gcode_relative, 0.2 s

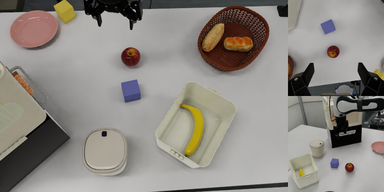R 597 9 313, 1 1 -100, -12 -99 -1, 88. Camera 1068 88 858, -42 1 -91, -2 100 2

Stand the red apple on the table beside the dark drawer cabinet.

G91 G1 X-16.9 Y6.1 Z-6.5 A0.0 B0.0 C0.5 S88.2
